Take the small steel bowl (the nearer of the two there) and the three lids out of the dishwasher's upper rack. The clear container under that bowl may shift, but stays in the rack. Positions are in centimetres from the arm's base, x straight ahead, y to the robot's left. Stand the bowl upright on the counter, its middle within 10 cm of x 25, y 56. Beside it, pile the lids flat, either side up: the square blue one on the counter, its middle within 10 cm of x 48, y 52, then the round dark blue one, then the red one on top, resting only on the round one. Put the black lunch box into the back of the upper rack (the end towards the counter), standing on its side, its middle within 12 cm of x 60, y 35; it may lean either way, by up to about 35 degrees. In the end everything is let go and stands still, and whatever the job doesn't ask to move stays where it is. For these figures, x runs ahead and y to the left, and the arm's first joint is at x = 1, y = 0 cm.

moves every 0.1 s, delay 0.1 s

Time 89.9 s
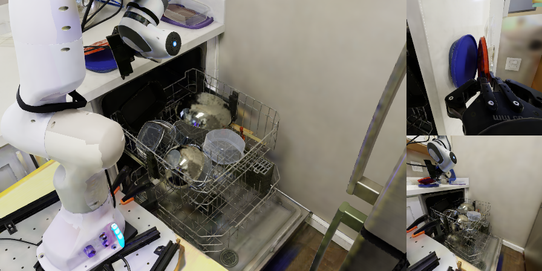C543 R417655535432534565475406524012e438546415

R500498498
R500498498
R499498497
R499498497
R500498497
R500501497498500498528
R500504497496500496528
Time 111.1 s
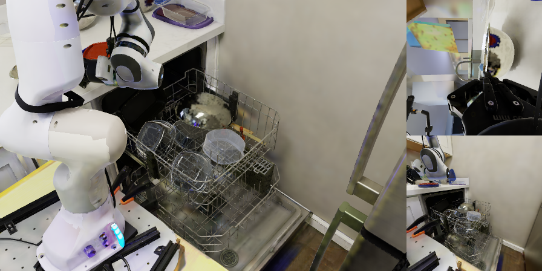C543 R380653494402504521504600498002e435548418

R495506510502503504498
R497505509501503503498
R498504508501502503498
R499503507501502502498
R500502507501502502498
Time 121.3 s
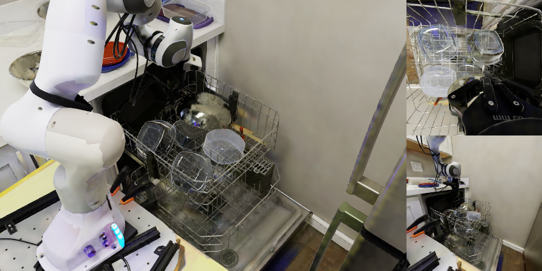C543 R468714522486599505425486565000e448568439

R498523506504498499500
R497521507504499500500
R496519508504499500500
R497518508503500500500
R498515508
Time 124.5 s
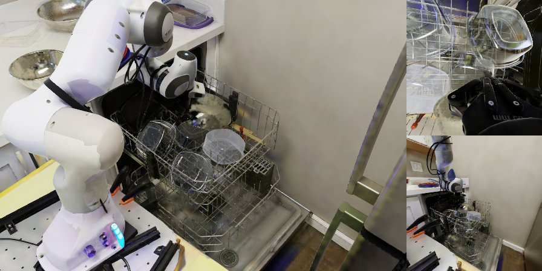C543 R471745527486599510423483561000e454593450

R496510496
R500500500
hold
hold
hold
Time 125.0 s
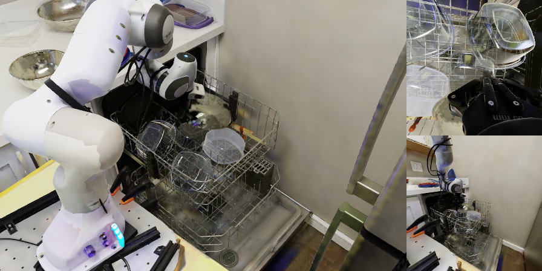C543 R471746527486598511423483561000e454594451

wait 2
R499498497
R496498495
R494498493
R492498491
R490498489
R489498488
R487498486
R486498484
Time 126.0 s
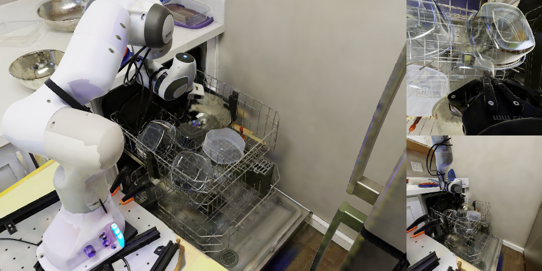C543 R471746527487598511423483561000e454594451

R485498483
R485498483
R485498483
R485498482
R487498484
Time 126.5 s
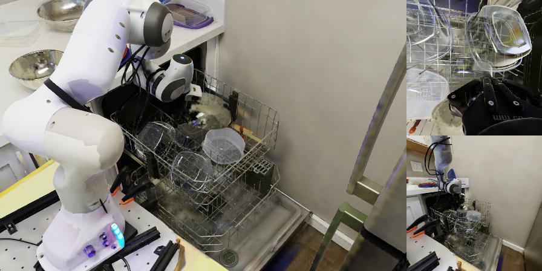C543 R468746525487598512423482561000e454593450

R489498486
R491497488
R493497490
R494496491
R496495494
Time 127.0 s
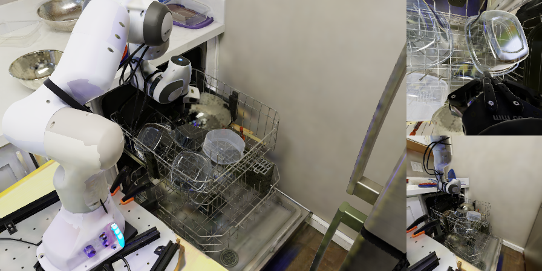C543 R466747523486598511423483561000e453592450

R497495496
R499496499
R500497500
hold
hold
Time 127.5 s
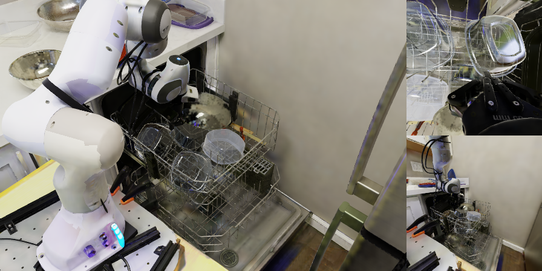C543 R465745521486599510423483561000e453590450

R501502500
R501502500
R501502501
R501502501
R501502501
R501502501
R501502501
R499502499
R498501497
R496501496
R495501494
R493500494
R492499494
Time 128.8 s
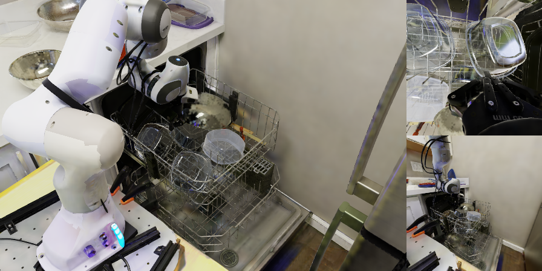C543 R465745520486599510423483561000e453590450

R495492496
R499485499
R502473500
R505462501
R507455499
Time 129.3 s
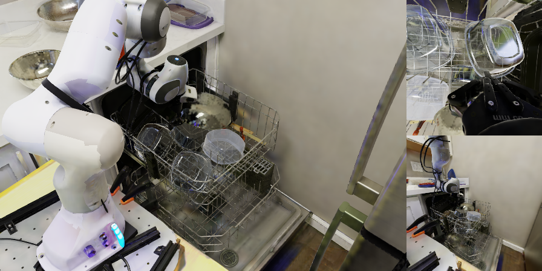C543 R464743521487598512423483561000e452588449

R508451496
R505463493497500501500
R501476491497500501500
R498488490497500501500
R497495490497500501500
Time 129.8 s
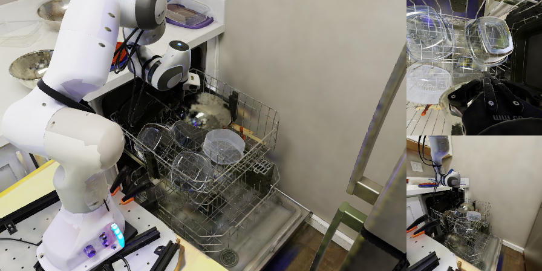C543 R467731523487598513423482561000e451579445

R498498491497501501500
R498497493497501501500
R499496495
R500496497
R500496499
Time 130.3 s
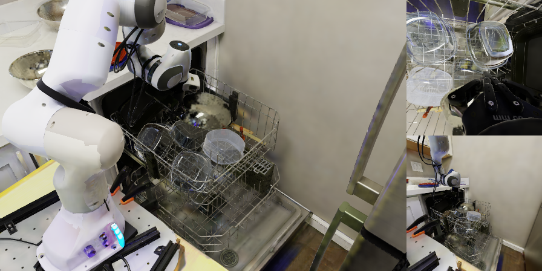C543 R467730521486598511423483561000e451578445

hold
hold
hold
hold
hold
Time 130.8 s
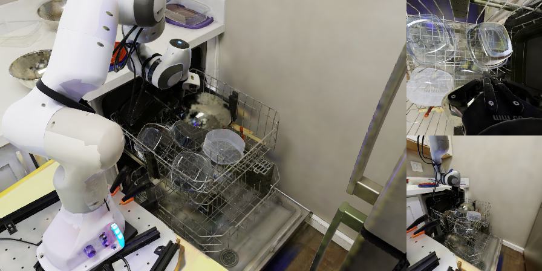C543 R467729520486599510423483562000e451577444

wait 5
R496507487497499501500
R492512473494499502500
R488516462492499503500
R490513467493500503500
R489513465493500503500
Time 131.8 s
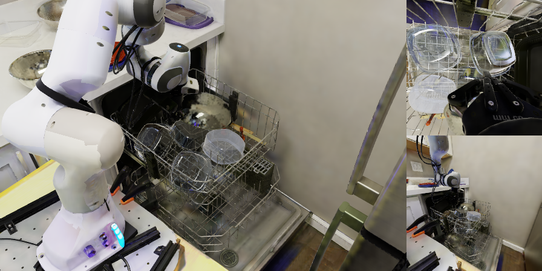C543 R464733513484599504423485562000e451577444

R488514463493500504500
R487516459492500504500
R490512469494500503500
R492518475495500503500
R494526479495500503500
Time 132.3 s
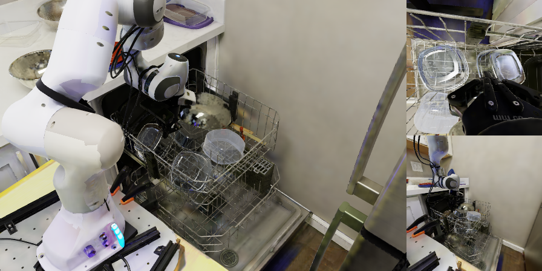C543 R460738500481598495423488563000e451578444

R496532486497500503500
R498536492
R500533500
R502530507
R501525511
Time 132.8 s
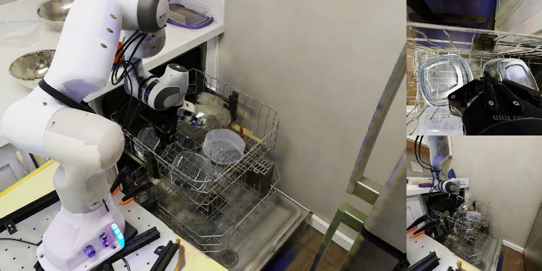C543 R458746493479597489424491564000e452583447

R500522513503500501500
R498517515503499501500
R496513516503499500500
R494510516503500500500
R493508515503500500500
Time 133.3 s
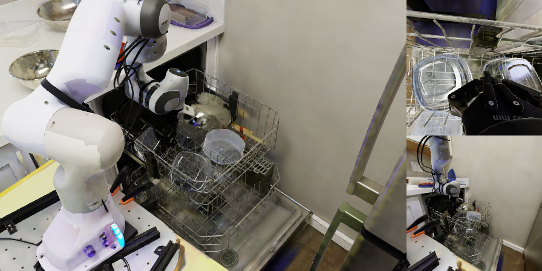C543 R458751494479597489424490564000e453587448

R492508515
R492508515
R492508515
R492508515
R494508513
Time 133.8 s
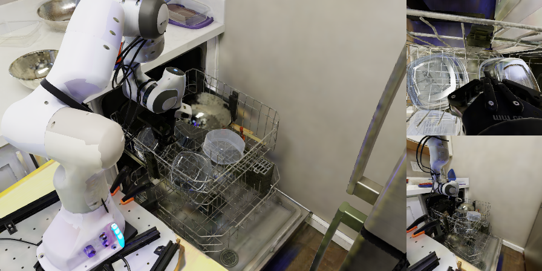C543 R455751496479597490423490563000e451587449

R496508511
R503498509
R509489507
R515471514
R520453519
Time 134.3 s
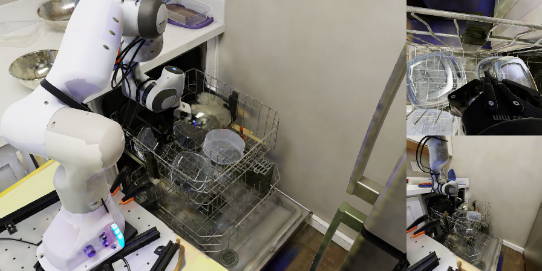C543 R455750498479597491423490563000e451587449

R522439523
R522431525
R515448516
R508468507
R502487499
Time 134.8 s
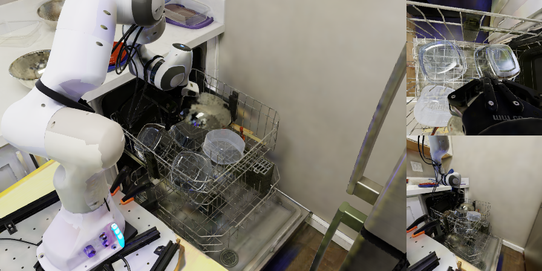C543 R463731507480598493424489564000e450577444

R499498496
R499501496
R500501498
R500500499
hold
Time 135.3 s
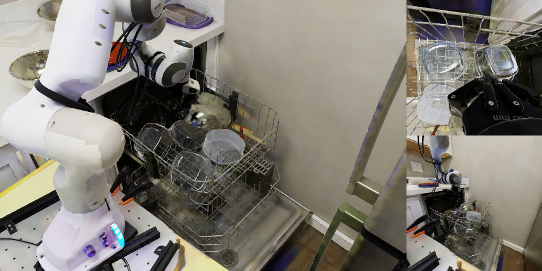C543 R463730507479597491424489564000e450575443

hold
hold
R498499501
hold
hold
hold
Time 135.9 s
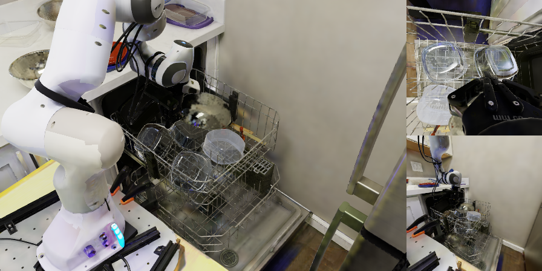C543 R463730507479597491424489564000e451575443

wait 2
R497513494
R493525487
R492533484
R492541482
R491545482
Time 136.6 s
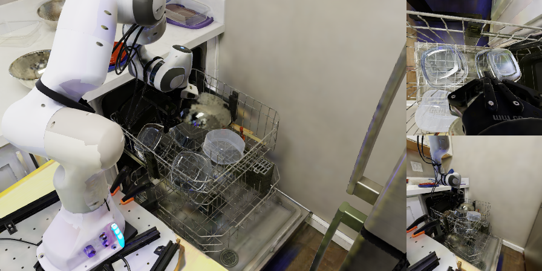C543 R461734503478597490424489564000e451577444

R493542485
R494538490
R496534495
R498524500
R499521503
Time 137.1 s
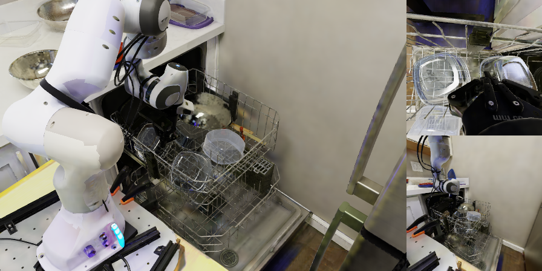C543 R457747496479597489424490564000e453584447

R500519506
R499517509503500500500
R498515511
R497512513
R496510514
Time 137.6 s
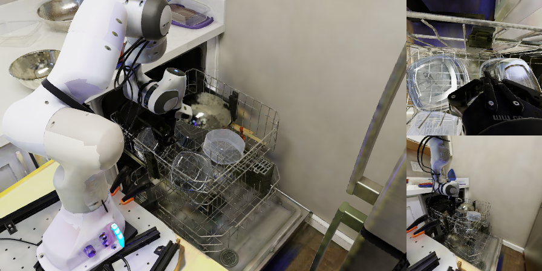C543 R456751496478597489424490564000e453587449

R496509514
R495508513
R495508512
R494508512
R496508511
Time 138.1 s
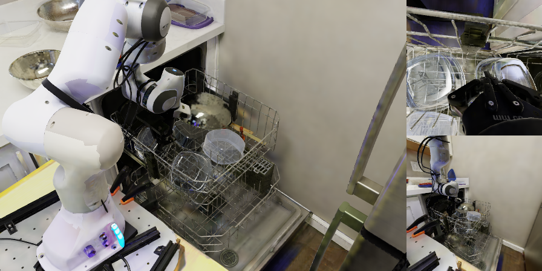C543 R454752498478597490423489563000e453588449

R497508511
R497508510
R497508510
R497508510
R498508510
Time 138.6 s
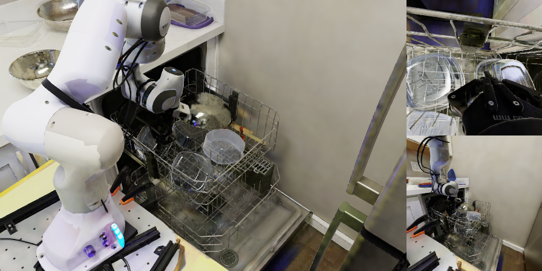C543 R453752498478597490423489563000e452589449

R499508508
R501507507
R502506506
R502503504
R503501502
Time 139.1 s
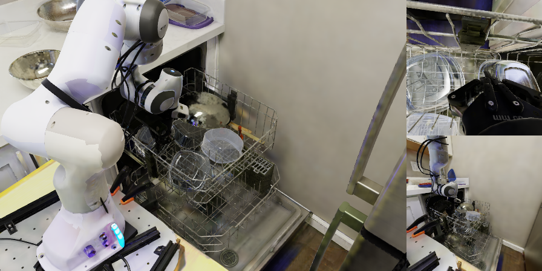C543 R452754500478597491424489564000e451590451

R502499500
R502498500
R501497499
R501497499
R501497499
R501497499
R500497499
R500497499
R500497499
R504491497
R509485496
R513471500
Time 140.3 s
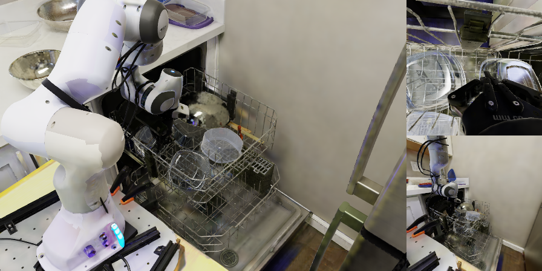C543 R453754501479598492424489564000e451590450

R515459502
R515451506499499501500
R515448509499499501500
R514458516502499499500
R513471519504499498500
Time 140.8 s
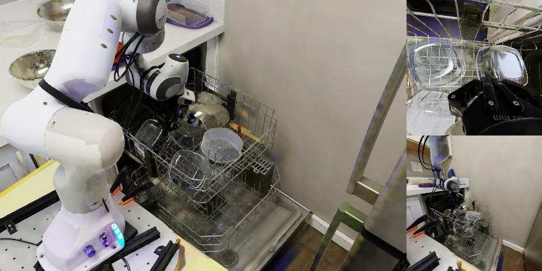C543 R460740509480598497424487564000e451583447

R511484519504499498500
R508495511502499498500
R508500511503499498500
R508503511503499498500
R508504512503499498500
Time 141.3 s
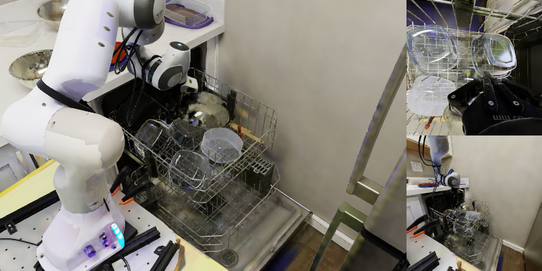C543 R463733518483598504424485563000e450580446

R506505512503499498500
R505506511502499498500
R504508509502499499500
R503508508
R503508507501499499500
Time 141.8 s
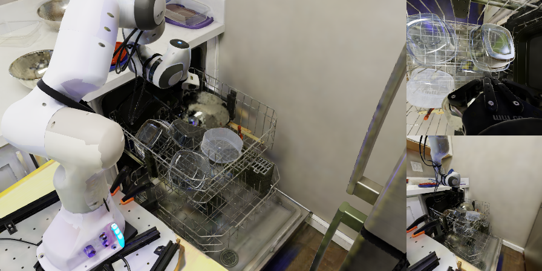C543 R466732523485599508424484563000e451580446

R503508507502499499500
R502508505
R501508502
R500508500
R500508499
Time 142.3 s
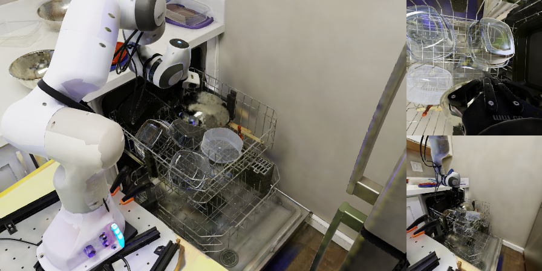C543 R467731526487599511423483562000e451581447

R500508499
R500507498
R501505499
R501503500
hold
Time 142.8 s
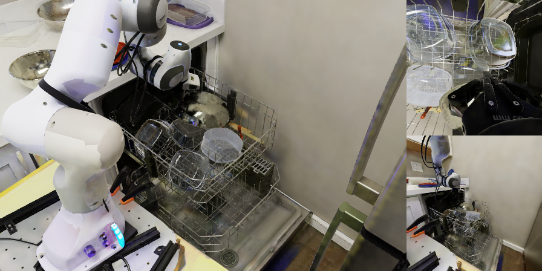C543 R467734525486599510423483561000e452583447

hold
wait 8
R495510504
R491522510
R491528512
R492532512
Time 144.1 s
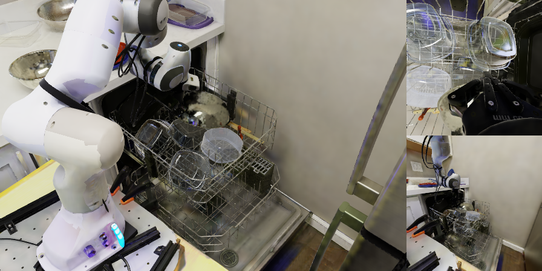C543 R465736526486598510423483561000e452585448

R496528510
R499524508
R500516505
R499511503
R497506501
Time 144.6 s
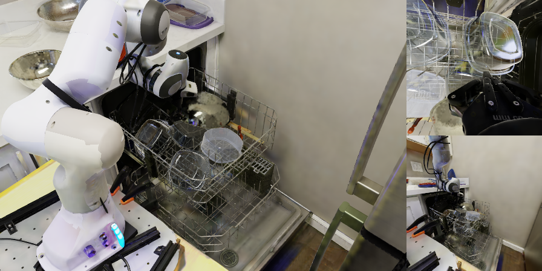C543 R464744527486599509423483561000e452592451

R496504499
R495502497
R494502495
R494502492
R494502491
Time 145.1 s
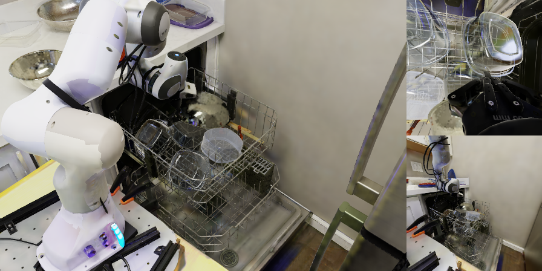C543 R462745527486598510423483561000e452593451

R493501490
R493500489
R495499491
R496498493
R497497494
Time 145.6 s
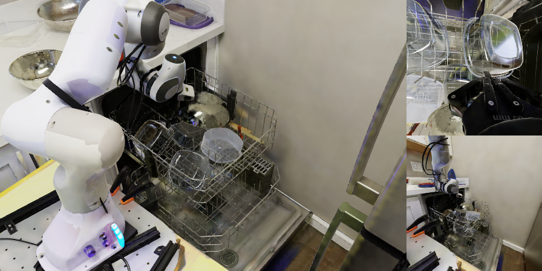C543 R461746526486599510423483561000e451592451

R498496495
R500490496
R501483497
R506471495
R510461492
R514454487
R516451483
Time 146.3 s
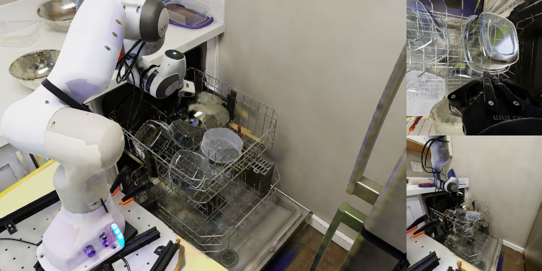C543 R463741527487598512423482561000e451589450

R511462482
R506475483
R501487485497499501500
R499495487497498500500
R499498489498498500500
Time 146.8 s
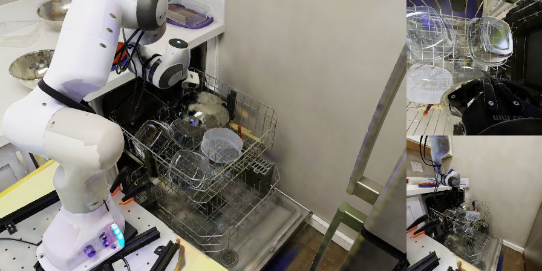C543 R466730525487598512424482562000e452580445

R500497493
R500496496
R500496499
R500497500
hold
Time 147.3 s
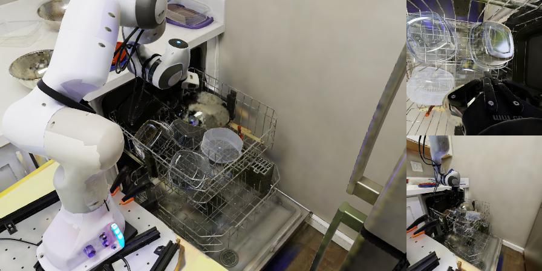C543 R466730522487599510423483562000e452579445

hold
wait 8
R495508514501501502500
R490515526503501504500
R489516528503501505500
R487521535504501506500
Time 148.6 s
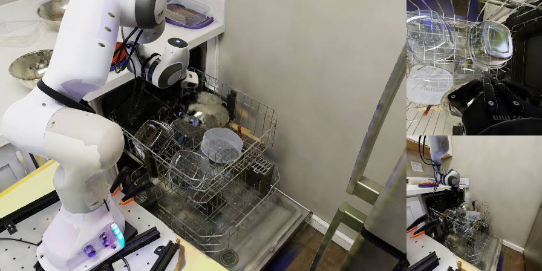C543 R465730524486598511422483561000e451580445

R488523536504501507500
R489522537505501507500
R493518530504502506500
R494515527504502506500
R495513525503502506500
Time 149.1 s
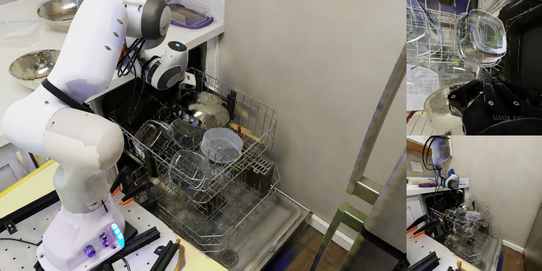C543 R461736533482597514423477560000e453588449

R494511524503501506500
R495510522503501505500
R495510521503501505500
R495509519503502505500
R495509518503502505500
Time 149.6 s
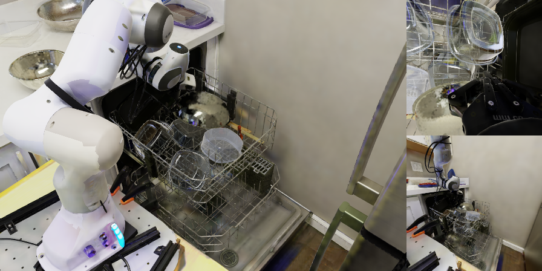C543 R459738538479597516424474559000e454592450

R495509518503502504500
R496508516502501504500
R497506514502501504500
R498505511502501504500
R498504510502501503500
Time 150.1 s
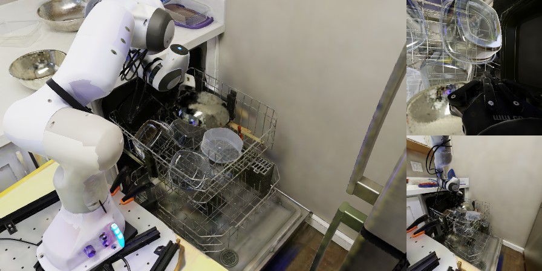C543 R458740541478596517424472559000e455595451

R499503509501502503500
R499503508501502503500
R499502507501501503500
R499502505
R500502502
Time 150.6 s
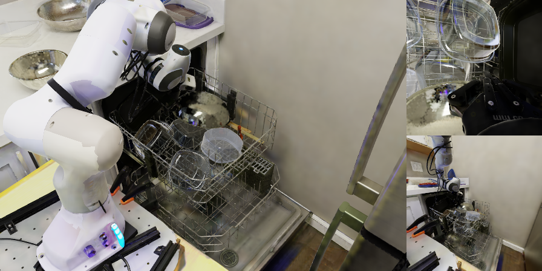C543 R458741542476595518425470559000e455597451

hold
hold
hold
hold
hold
